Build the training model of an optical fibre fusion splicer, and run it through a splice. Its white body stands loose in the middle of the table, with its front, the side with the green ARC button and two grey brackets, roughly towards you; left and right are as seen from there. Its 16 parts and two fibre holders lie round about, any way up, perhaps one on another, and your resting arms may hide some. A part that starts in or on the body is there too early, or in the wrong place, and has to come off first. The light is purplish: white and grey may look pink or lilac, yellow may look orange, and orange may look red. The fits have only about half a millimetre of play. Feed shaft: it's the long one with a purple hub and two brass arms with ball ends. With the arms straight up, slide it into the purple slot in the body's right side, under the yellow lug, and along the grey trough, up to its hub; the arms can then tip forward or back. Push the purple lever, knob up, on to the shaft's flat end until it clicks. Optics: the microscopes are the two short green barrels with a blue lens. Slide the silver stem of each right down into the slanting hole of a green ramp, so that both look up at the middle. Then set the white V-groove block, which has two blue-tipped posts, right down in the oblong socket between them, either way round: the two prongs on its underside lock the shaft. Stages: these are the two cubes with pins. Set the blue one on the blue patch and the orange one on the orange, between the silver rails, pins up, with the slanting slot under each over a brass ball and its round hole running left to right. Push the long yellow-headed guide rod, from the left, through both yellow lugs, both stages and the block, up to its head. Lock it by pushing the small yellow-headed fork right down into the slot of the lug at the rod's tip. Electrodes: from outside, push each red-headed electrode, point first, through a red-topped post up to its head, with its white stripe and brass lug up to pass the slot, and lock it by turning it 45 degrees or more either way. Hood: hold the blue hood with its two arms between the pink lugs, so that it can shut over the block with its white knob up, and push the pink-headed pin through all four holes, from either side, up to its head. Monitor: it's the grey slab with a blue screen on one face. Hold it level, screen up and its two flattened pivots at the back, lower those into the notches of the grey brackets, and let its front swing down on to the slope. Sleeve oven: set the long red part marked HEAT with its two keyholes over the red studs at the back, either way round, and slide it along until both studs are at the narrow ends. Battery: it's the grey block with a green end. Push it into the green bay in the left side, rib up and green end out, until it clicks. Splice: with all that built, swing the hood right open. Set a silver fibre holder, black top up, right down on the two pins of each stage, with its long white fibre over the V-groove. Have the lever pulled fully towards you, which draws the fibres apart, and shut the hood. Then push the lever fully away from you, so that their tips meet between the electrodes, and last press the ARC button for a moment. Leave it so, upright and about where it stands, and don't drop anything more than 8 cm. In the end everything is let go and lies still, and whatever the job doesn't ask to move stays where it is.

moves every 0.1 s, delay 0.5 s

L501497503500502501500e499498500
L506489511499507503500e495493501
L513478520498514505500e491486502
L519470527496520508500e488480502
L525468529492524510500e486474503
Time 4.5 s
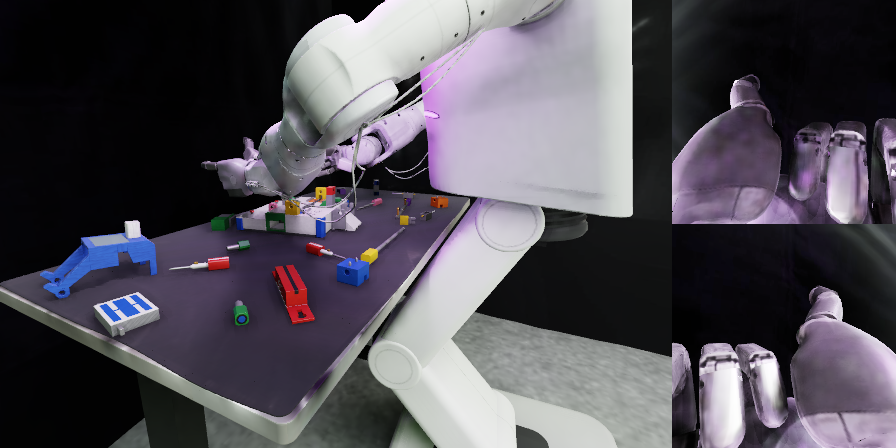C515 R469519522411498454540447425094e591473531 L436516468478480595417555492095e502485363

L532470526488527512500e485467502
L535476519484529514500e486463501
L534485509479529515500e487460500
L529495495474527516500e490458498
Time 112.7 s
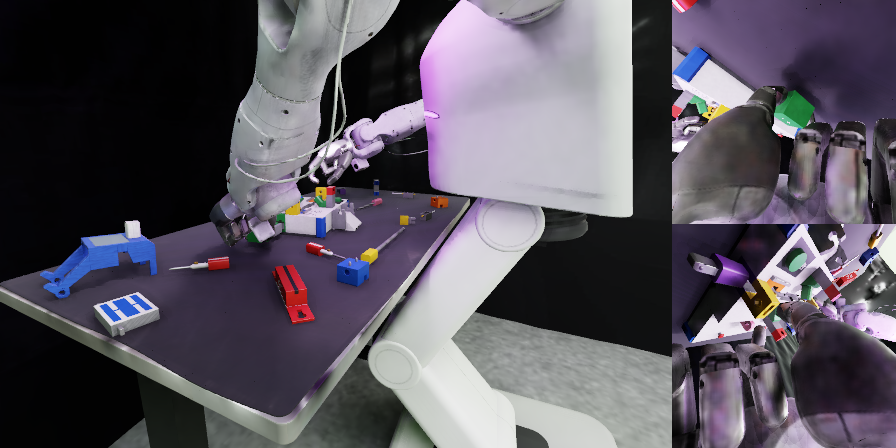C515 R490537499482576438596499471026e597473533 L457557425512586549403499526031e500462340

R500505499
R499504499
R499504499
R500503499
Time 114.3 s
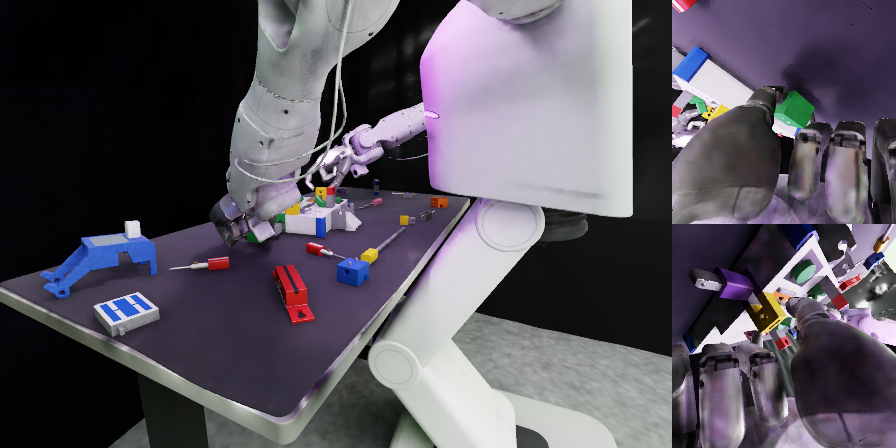C515 R489542498482576438596499471044e595475532 L457557425512586549403499526031e500462340

hold
hold
R500500500500500501473
R500500500500500501473
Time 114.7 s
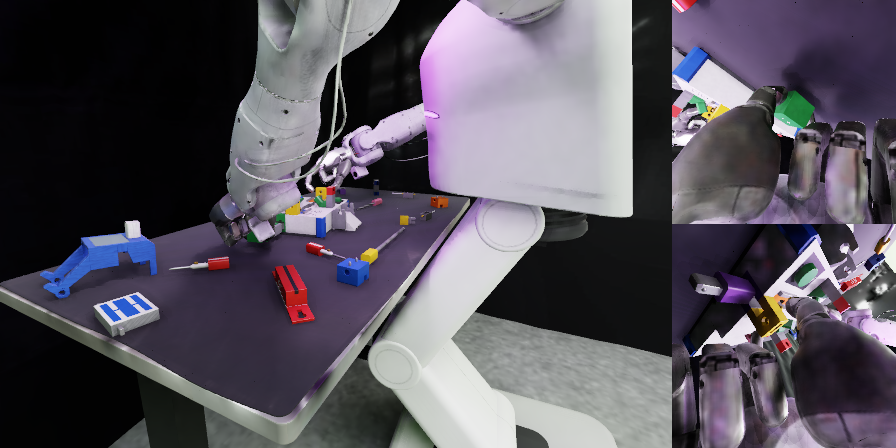C515 R490543497482576438596499471044e595476532 L457557425512586549403499526031e500462340

R500500500500500500490
R500500500500500500493
R500500500500500500493
R500500500500500500493
hold
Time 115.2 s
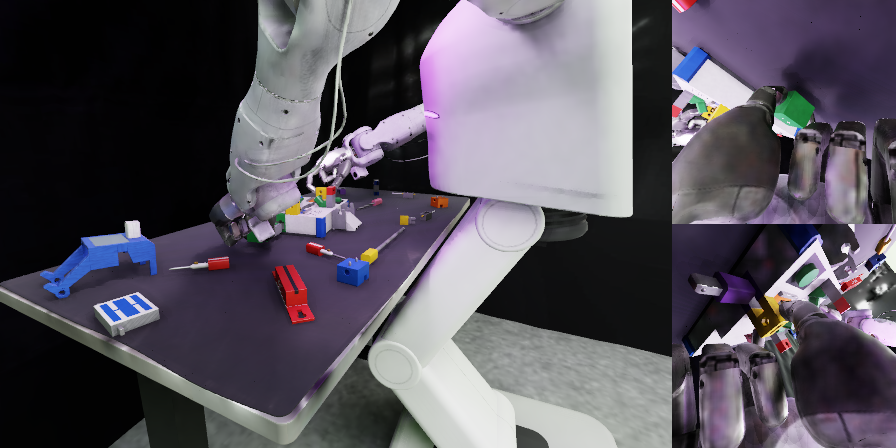C515 R489543497481576438596499471028e595476532 L457557425512586549403499526031e500462340

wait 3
L500500501
L501500503
L501500504501499501500
L501500504
L502500504
L501500504
hold
hold
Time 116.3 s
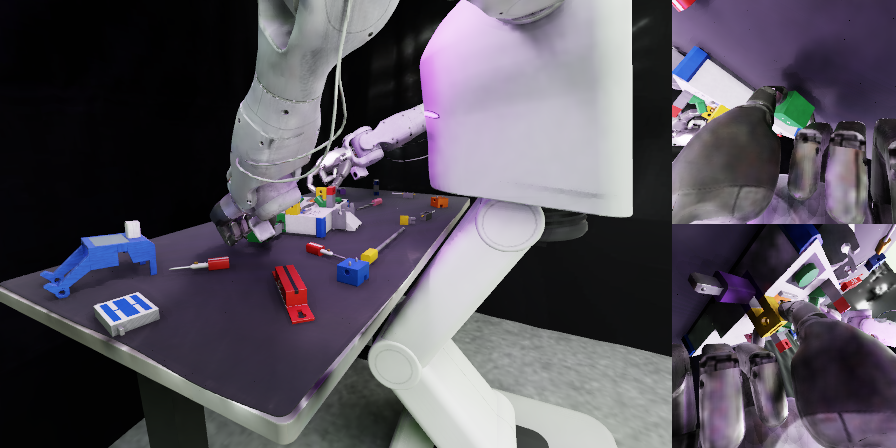C515 R489543497481576438596499471029e595476532 L457556426511586550403498525031e500462341

hold
hold
hold
hold
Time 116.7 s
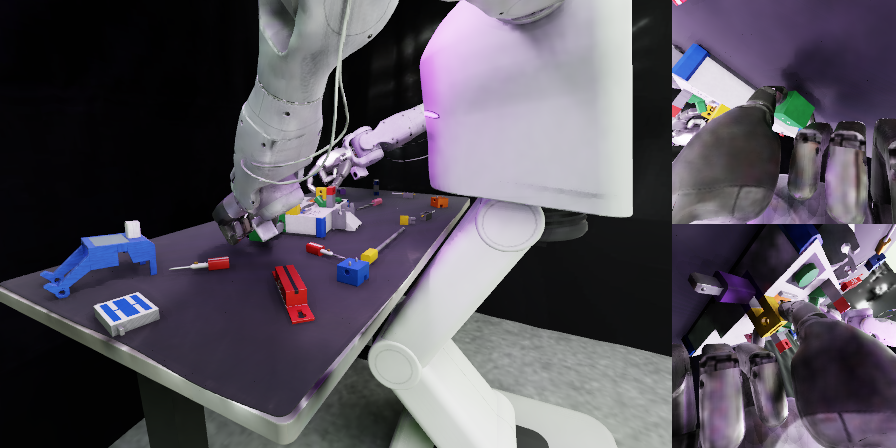C515 R489543497481576438596499471029e595476532 L458557427511586550403497525031e500463341

L501500501
L501500503
L501500504
L501500504
L501500502
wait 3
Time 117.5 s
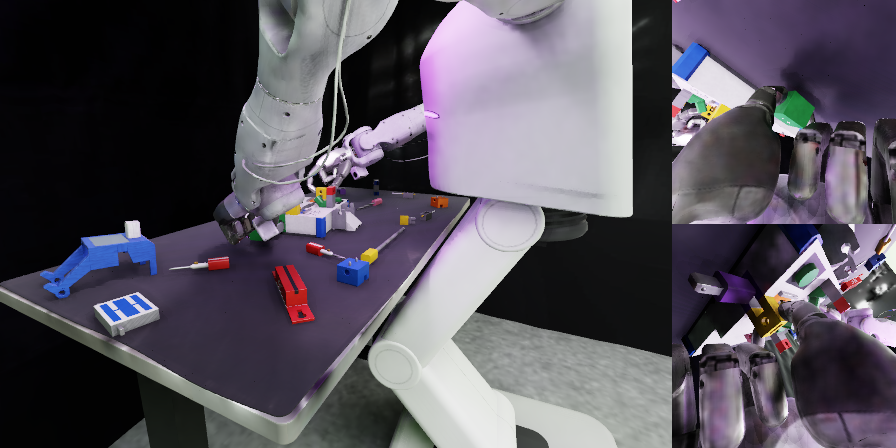C515 R489543497481576438596499471029e595476532 L458557428511586550403497525031e499463342

hold
L501500502
L501500504
L503500509
L503500511
L503500511
L503500509
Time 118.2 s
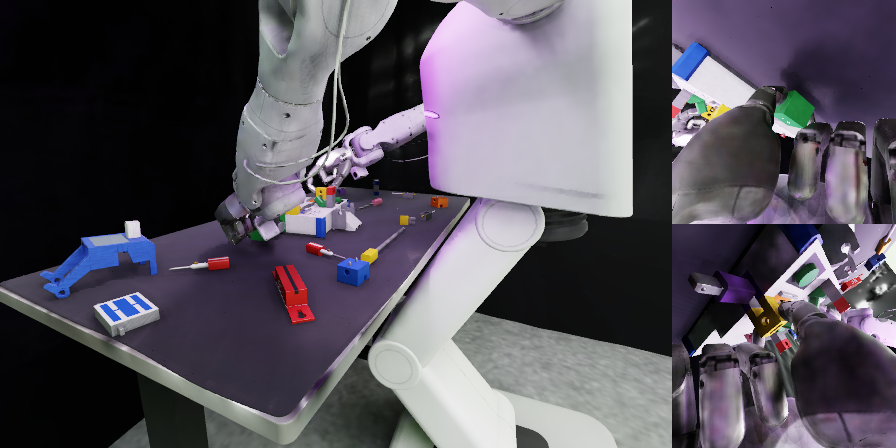C515 R489543497481576438596499471029e595476532 L458557429511586549403498525031e499463342

L503500509
L503499509
L503499510
L504499510
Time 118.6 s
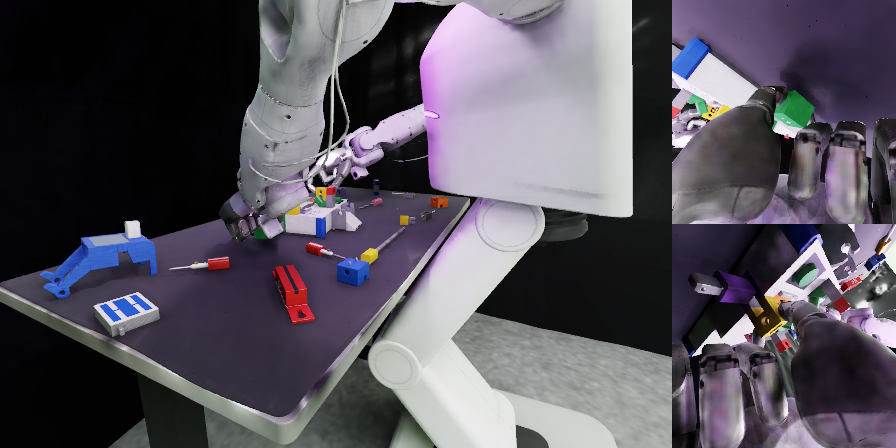C515 R489543497481576438596499471029e595476532 L459557433511586549403497525031e498464344

L504499512
L505499513
L505499512
L500500500500500500500
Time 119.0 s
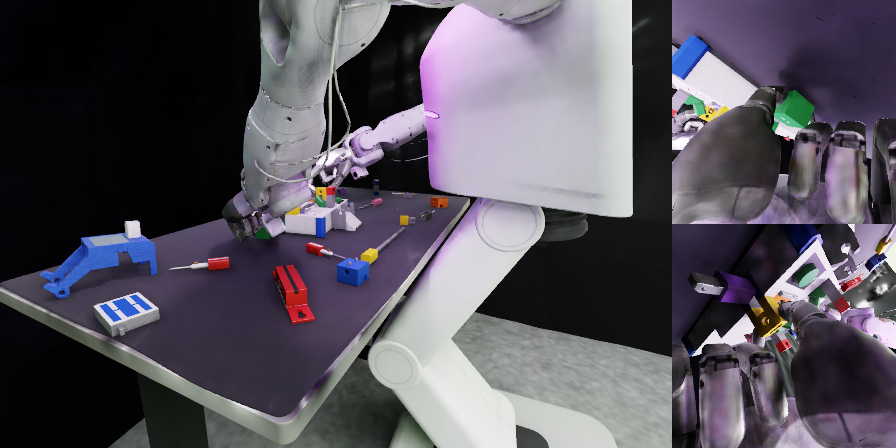C515 R489543498481577438596499470029e595476532 L460557434510587549403497524031e498464345

L500500500500500500500
L499500498
hold
hold
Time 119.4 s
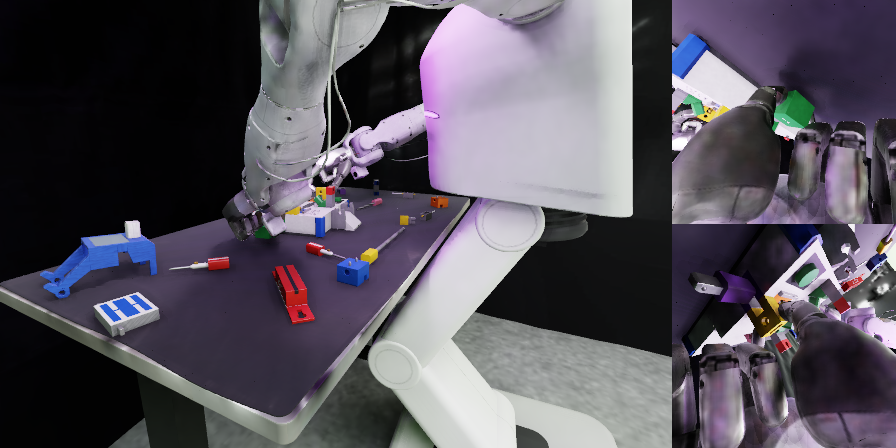C515 R489543498481577439595500470029e595476532 L460557436509587549403497524031e498464346

hold
hold
hold
hold
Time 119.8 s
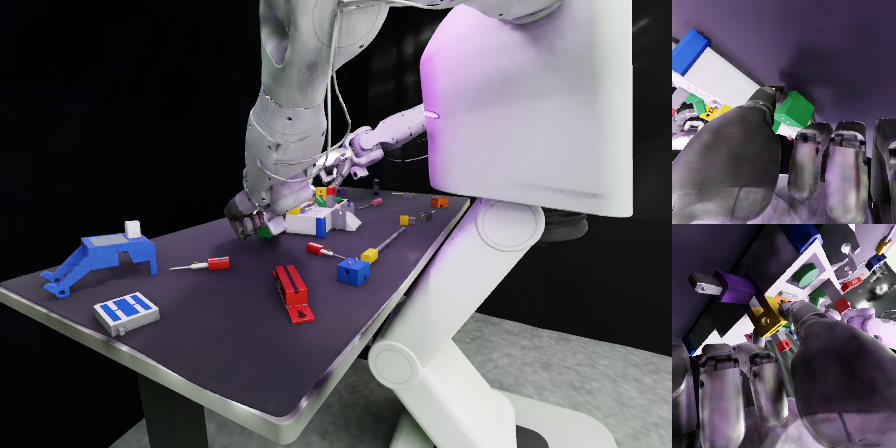C515 R489543497481577438596499471029e595476532 L460557436510587549403497524031e498464346

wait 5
L501500499501500500500
L501501500
L501501502
L501501502
L501501500
L502500500
L502499499
L501499499
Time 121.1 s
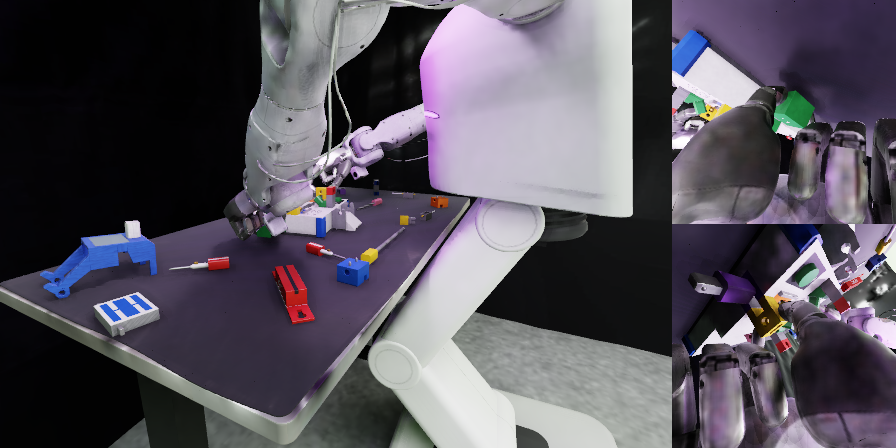C515 R489543497481577438596499471029e595476532 L460557436509586550403497524031e498464346

L500499500
L499500500
L499500500
L499501501
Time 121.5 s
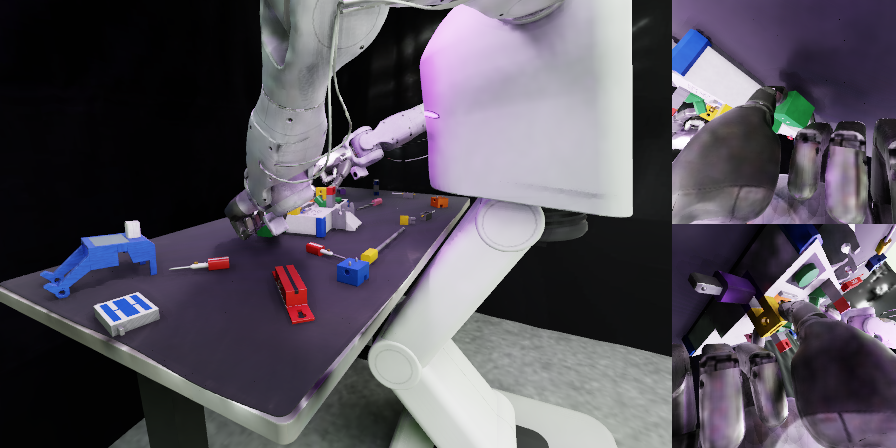C515 R489543497481577438596499471029e595476532 L460557436509586550403497523031e498464346

hold
L500502500
hold
L501500500
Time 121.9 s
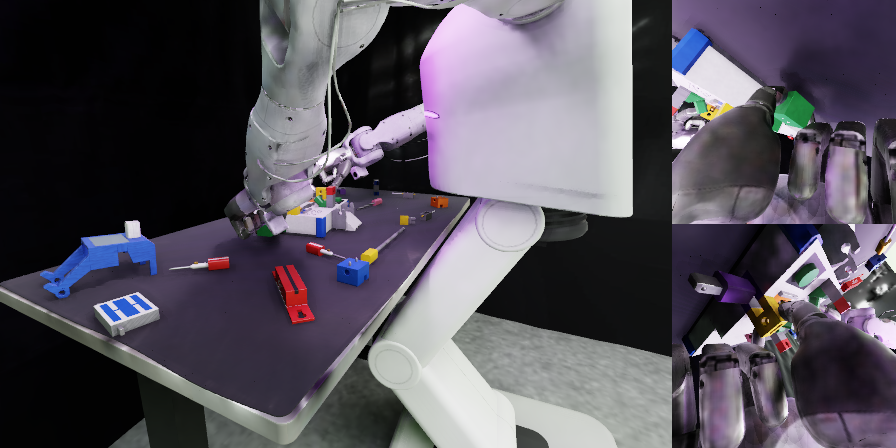C515 R489543497481577438596499471029e595476532 L460557436510586550403497524031e498464346

hold
L501500501
hold
hold
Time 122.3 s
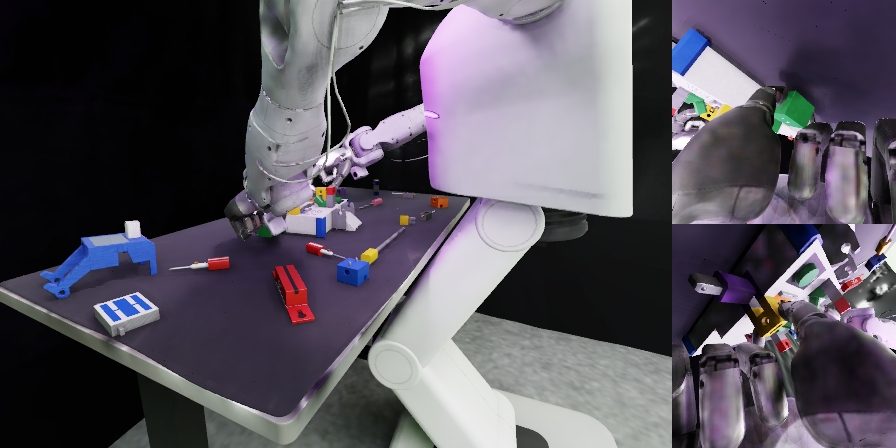C515 R489543497481576438596499470029e595476532 L460557436510586550403497524031e497464346

hold
hold
hold
L501500502
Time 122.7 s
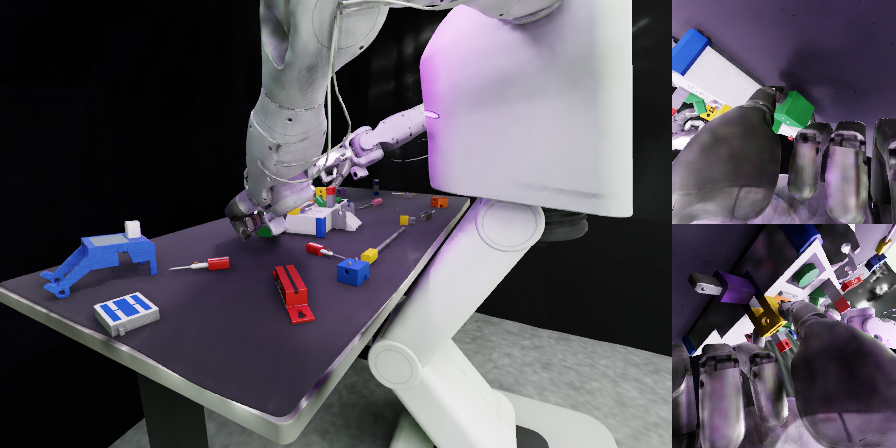C515 R489543497481576438596499470029e595476532 L460557436509586550403497524031e497464347

L502500505
L501500503
L500500499
L501500501
L502500504
L501500503
L501500503
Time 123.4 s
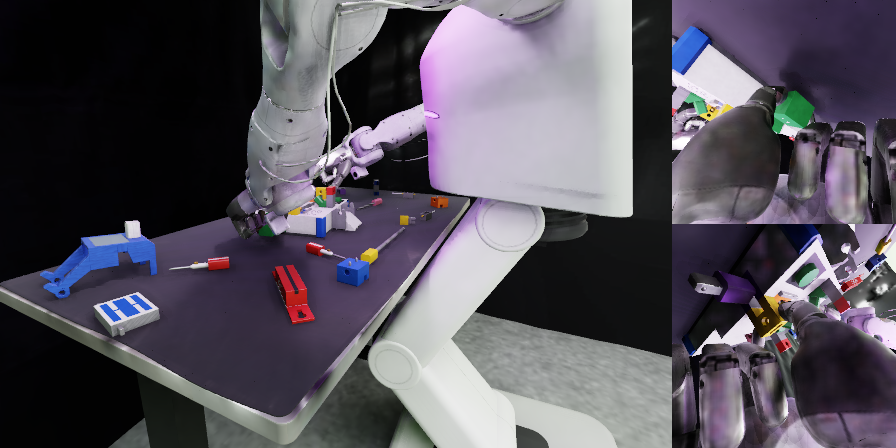C515 R489543497481576438596499470029e595476532 L461557438509586550403497524031e497464347

L502500504
L501500504
L501500503
L502500503
L502500504
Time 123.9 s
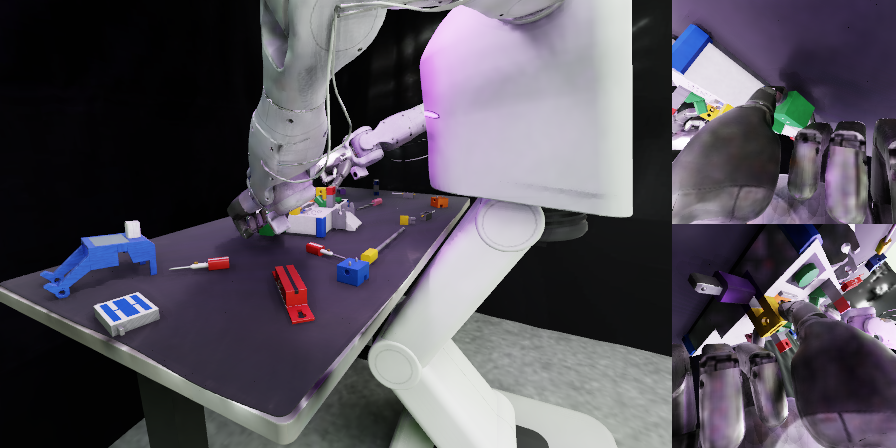C515 R489543497481576438596499470029e595476532 L461557439509586550403497524031e497465348

L501500503
L501500503
L501500504
L502500504
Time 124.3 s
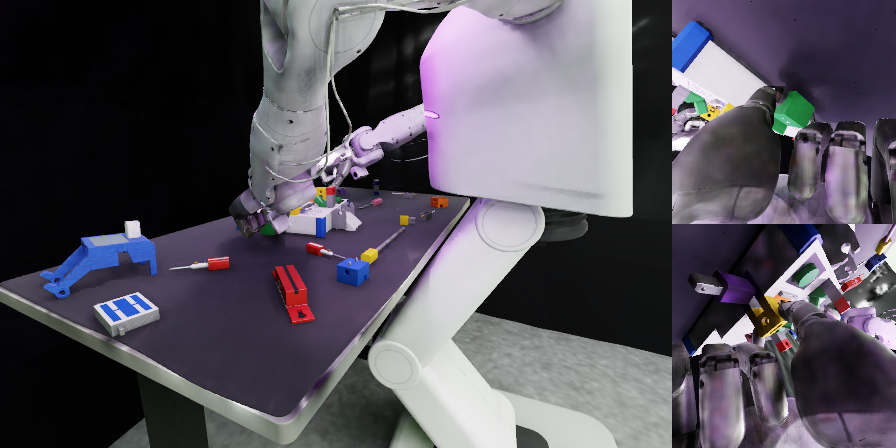C515 R489543497481576438596499470029e595476532 L461557440509586550403497523031e497465349

L501500502
L501500502
L501500503
L502500504
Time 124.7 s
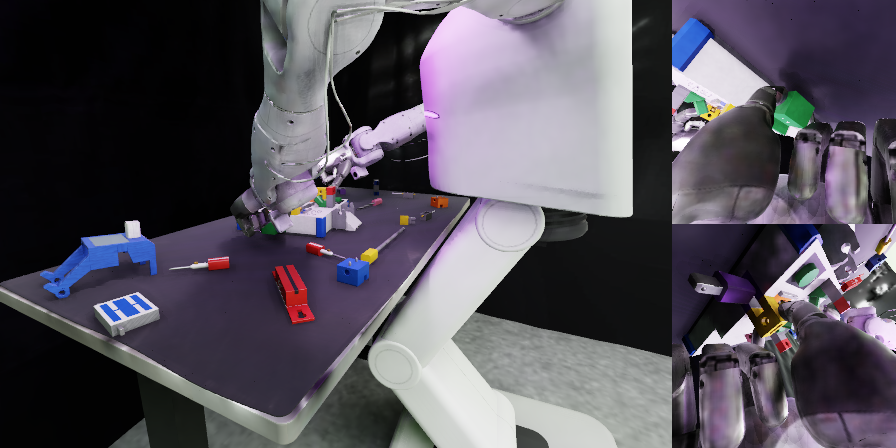C515 R489543497481576438596499470029e595476532 L462557441509586550403497524031e497465349

L501500503
hold
hold
hold
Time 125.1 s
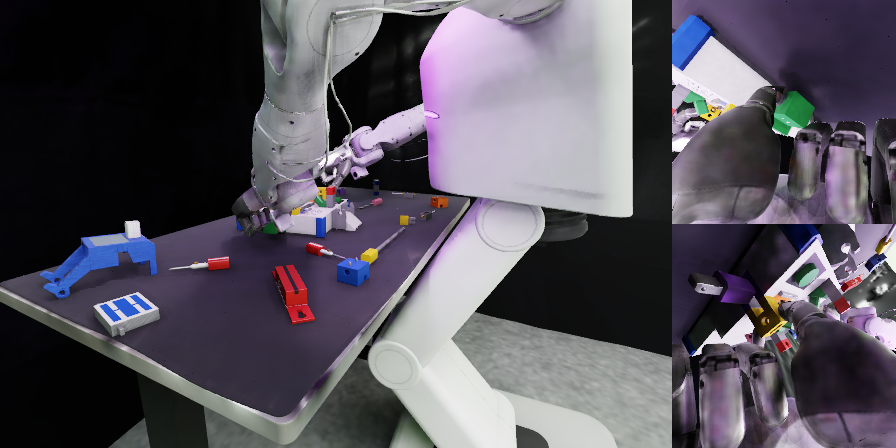C515 R489543497481576438596499470029e595476532 L462557442509586550403497524031e496465350

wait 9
R500500500500500500520 L501500501500501500522
R500500500500500500520 L501500501500501500522
R500500500500500500513 L501500500500501499513
hold
hold
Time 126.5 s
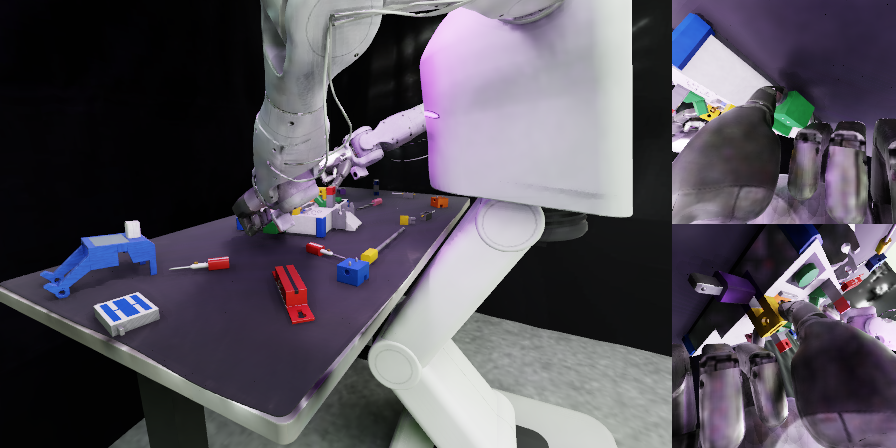C515 R489543497481576438596499470029e595476532 L462557443509586550403497523031e496465350

hold
hold
R500495502 L499495498
R501490504 L499489497
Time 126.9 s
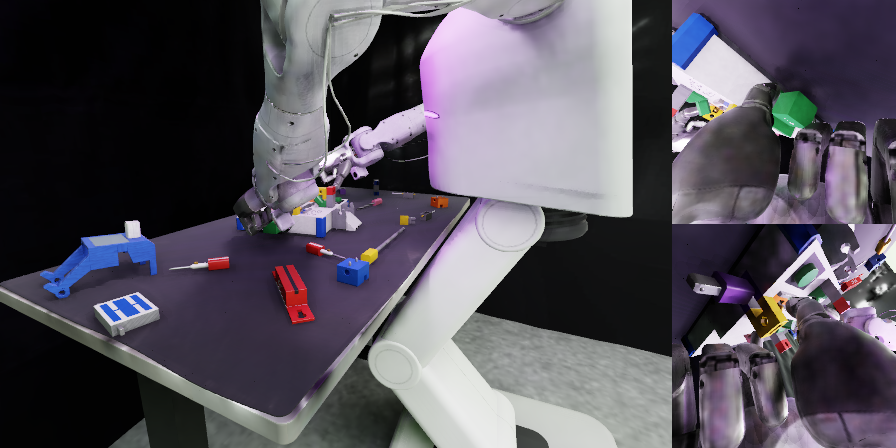C515 R489543497481576438596499471044e595476532 L463557443510586550403497525048e496465350

R501487505 L499487497
R501487505 L499487496
R501487506 L499487496
R501490505 L499490497
R500496502 L500495498
hold
